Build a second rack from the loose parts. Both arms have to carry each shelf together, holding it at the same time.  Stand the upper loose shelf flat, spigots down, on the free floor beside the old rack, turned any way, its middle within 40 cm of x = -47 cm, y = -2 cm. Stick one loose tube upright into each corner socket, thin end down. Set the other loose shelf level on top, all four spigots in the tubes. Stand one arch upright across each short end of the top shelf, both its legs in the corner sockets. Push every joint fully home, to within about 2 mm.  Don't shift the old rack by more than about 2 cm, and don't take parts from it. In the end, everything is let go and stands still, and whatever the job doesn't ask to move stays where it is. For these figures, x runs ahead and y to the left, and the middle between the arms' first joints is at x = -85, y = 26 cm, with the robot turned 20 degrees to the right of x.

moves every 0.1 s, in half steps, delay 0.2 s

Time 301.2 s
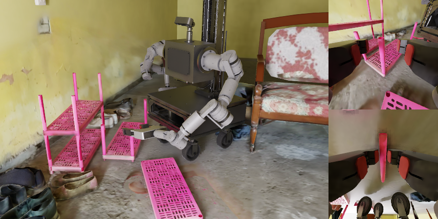C520 R513756897508596473597499525035e457629883 L451698694445526579583509554106e568628608

R500506500500500500491
R500506500500502500494
R498504499500502500496
hold
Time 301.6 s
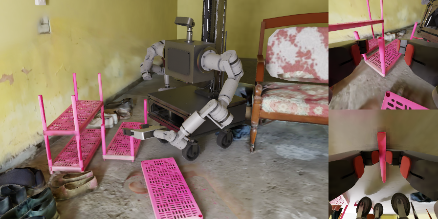C520 R513757897508596473597499525006e457630883 L451698694445526579583509554106e568628608

R500482500
R500462500
R497426501
R499398502
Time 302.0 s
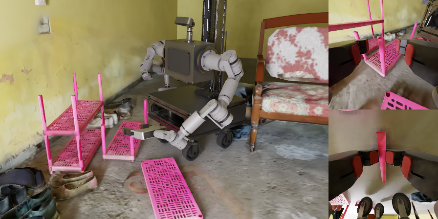C520 R513755897507596473597499524003e456629884 L451698694445526579583509554106e568628608

R497434501
R497482501
hold
hold
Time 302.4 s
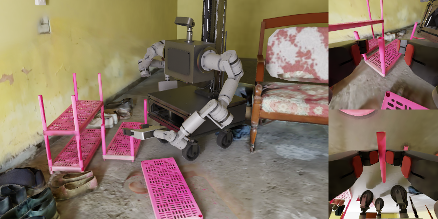C520 R513740898508596473597498524003e452623886 L451698694445526579583509554106e568628608

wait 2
R494500498499498502498e498498499
R483496494498494506498e497494503
R464492488496488513498e496486505
R446488485496482520498e495480509
R431484480494476525498e492476510
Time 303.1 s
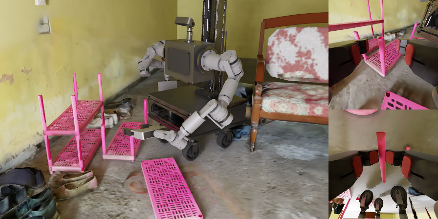C520 R510740896505596472596503527003e452622886 L451698694445526579583509554106e568628608

R413478476494472532498e494470513
R400470472495466536498e492466512
R387462472495462541498e490462511
R378454467496460545498e492460512
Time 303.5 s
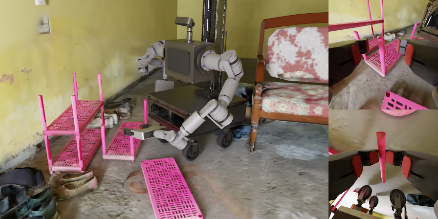C520 R494737892492594468587523544003e451617888 L451698694445526579583509554106e568628608

R375446465498456550498e492460512
R371436462502454553498e491458510
R373428458504454554498e487458506
R376422455504454554498e486458504
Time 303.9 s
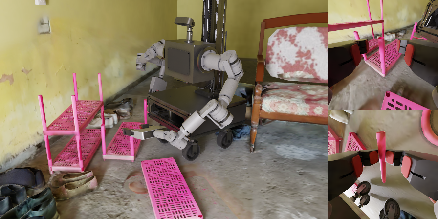C520 R469727884471587460556549566003e449609891 L451698694445526579583509554106e568628608

R382418455505454554498e487460502
R393414455508456553498e487462500
R406414453509460551498e485464499
R416418454507462549498e488468498
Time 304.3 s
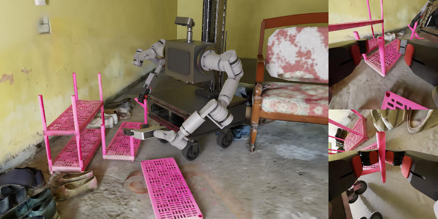C520 R443711875454573450509560580003e447601892 L451698694445526579583509554106e568628608

R430424456507466542498e490472499
R445432461507472538498e490476497
R457444469507478532498e494482498
R471460478505484523498e494486498
